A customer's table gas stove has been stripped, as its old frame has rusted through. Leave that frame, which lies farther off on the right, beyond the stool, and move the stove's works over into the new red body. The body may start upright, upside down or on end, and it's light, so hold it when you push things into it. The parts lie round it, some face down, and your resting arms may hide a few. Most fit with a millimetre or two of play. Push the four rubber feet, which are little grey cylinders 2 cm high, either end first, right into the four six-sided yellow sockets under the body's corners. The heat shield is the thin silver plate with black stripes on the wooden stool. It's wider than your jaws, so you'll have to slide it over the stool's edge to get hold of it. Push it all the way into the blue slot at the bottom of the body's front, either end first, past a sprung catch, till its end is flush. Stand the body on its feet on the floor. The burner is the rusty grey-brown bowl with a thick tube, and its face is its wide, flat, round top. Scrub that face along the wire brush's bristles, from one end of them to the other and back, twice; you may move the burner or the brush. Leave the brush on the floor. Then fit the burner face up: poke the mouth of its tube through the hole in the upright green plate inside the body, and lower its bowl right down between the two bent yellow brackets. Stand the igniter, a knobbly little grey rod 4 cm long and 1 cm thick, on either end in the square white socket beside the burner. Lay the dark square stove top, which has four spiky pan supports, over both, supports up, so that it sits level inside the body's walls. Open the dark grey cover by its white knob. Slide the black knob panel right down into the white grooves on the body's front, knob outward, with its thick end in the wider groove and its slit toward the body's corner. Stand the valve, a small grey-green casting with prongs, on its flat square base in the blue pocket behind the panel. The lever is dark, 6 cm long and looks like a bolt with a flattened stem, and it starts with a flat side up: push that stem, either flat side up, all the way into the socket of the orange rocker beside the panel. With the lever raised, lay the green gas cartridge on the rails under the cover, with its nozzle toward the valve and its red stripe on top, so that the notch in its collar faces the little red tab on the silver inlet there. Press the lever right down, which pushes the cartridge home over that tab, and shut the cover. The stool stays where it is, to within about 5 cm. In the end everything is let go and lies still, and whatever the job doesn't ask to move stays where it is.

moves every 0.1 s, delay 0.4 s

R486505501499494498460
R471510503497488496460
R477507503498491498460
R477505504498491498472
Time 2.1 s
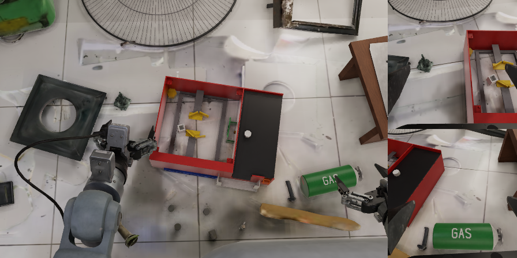C573 R596740302475558577596503528101e624649167 L465739329512558580599498487101e446685178

R470510503497487496484
R472507504498489497492
R471508504498489497500
R467511503497487496500
R473507505498489497500
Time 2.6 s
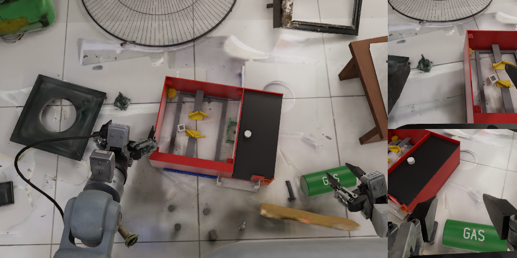C573 R585744302467563570590500543051e629651173 L465739329512558580599498487101e446685178

R473508504498489497500
R469511503497486496500
R473508503497489497500
R473508505497489497500
R468511504497486496500
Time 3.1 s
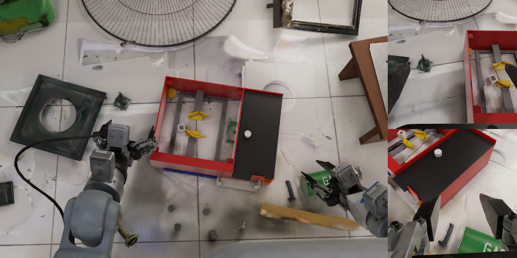C573 R571749304458569559579496561047e634656184 L465739329512558580599498487101e446685178

R473508505498489497500
R473509504498489497500
R469511503497487496500
R473508505498490497500
R473508505498489497500
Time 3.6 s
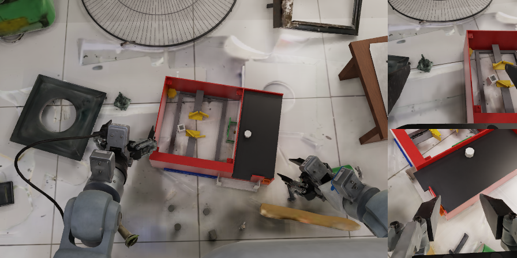C573 R557754305451575545564496577047e636664198 L465739329512558580599498487101e446685178

R469512503497486496500
R473508505498489497500
R474508505497490497500
R473510503497489496500
R473508505498489497500
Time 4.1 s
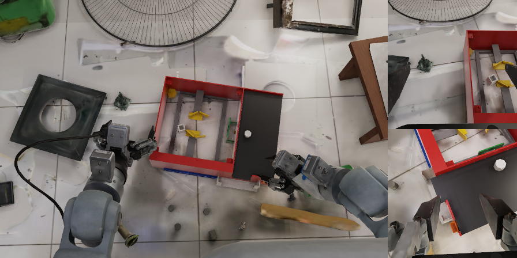C573 R543759305448580531546496589047e634671212 L465739329512558580599498487101e446685178

R485505502499494498500
R489505503499495498500
R487505501498495498500
R486504503499495498500
R490504502499496498500
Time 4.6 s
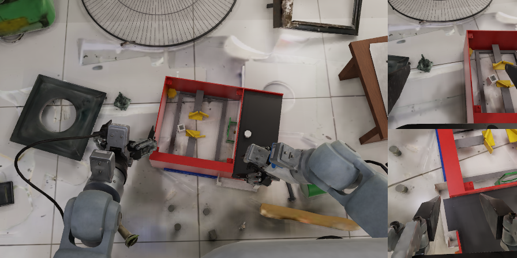C573 R530763307448584518529498596047e628679228 L465739329512558580599498487101e446685178

R492503501499496499500
R492502502500497499500
R492503502500497499500
R492503501499497499500
R494502502499497499500
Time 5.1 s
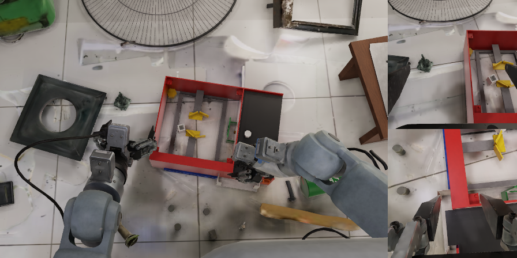C573 R525765307450586511521499598047e625681235 L465739329512558580599498487101e446685178

R496501501
R498501501
hold
hold
hold
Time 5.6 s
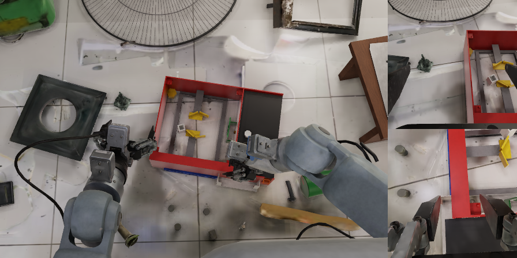C573 R522766308451587508516500599047e622682239 L465739329512558580599498487101e446685178

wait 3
R492512501
R487522502
R487525500
R492521502
R493517502
R493514502
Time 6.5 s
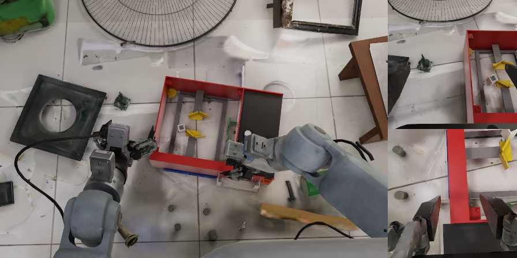C573 R519769308451587508516500599047e620683240 L465739329512558580599498487101e446685178

R495511501
R496509502
R497508502
R497507501e492505496
R497506501e491506495
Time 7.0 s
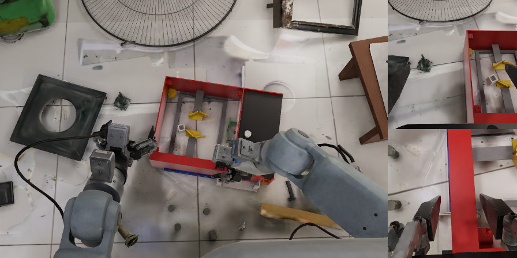C573 R514778309451587508516500599047e614687241 L465739329512558580599498487101e446685178

R497507500
R499506499
R500503499500500500460
R500501500500500500460
R500501499500501500464
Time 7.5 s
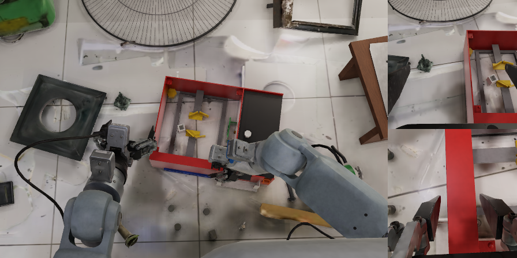C573 R512781309451587508516500599047e610689241 L465739329512558580599498487101e446685178

R501501499500501500477
R500501499500500500477
R500501499500500500477
hold
hold
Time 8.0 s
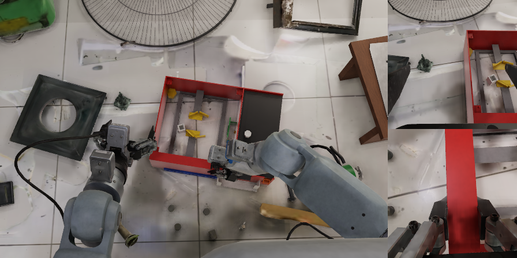C573 R512782309451587508516500599024e609689241 L465739329512558580599498487101e445685178

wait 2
R502486500 L505498499502505500460
R503471500499501501490 L510496498504509501460
R500464502 L510499497504509501460
R503461510501501506490 L512499496504510501460e473490501
R511461510499503509490 L513498496504512501460e470489503
R519465512498504508490 L513499496504513501472
R521467512497504509490 L514498496505513501487
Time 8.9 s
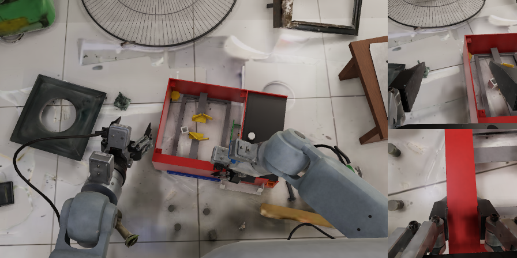C573 R514778307452588506517502599024e612688240 L467737329518555582598499479067e441684178

R520466511497504511490e514492487 L514498496505513501500
R520473511498504509490e511494488 L512499496504511501500
R522474511497505509490 L512498497505512502500
R522471510496505511490 L515496497506514501500
R523475511497505508490 L512498497505511501500
